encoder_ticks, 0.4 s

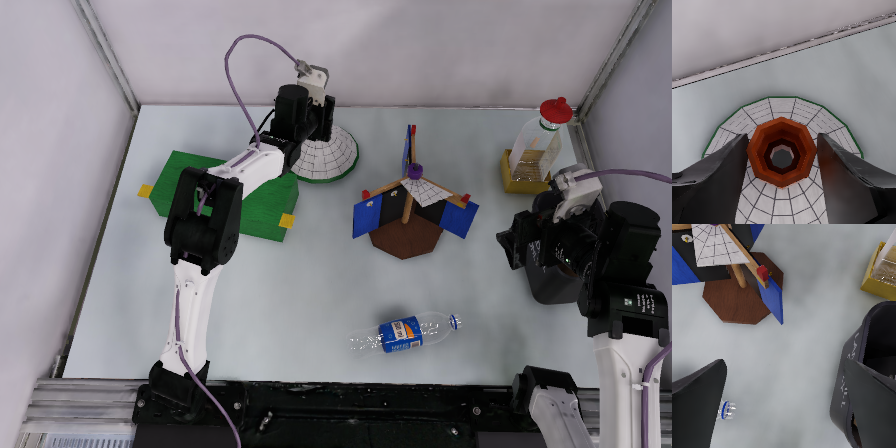R joints -9 42 52 -39 -28 -14, 243 -272 270, 84 33 -42, 37 -93 0, 90. L joints -19 133 100 12 0 0, 617 89 125, 88 -31 -35, -33 -94 -1, 47. Camera -180 27 983, 51 2 -86, 2 -100 -1
1944,2521,2637,1603,1732,1888,90,1830,3565,3191,2180,2044,2052,47

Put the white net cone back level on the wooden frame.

1944,2521,2637,1603,1732,1888,91,1789,3447,3306,1970,2074,2070,2
